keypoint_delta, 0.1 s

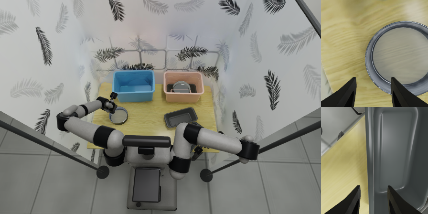R 302 1179 352, -21 96 17, -73 -27 63, 31. L -347 1139 587, -9 94 33, 93 19 -31, 40. Camera 1275, 2 88 47, 100 -2 0

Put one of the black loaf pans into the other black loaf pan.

R500504501507502494493497506 L500500500504501499496499502
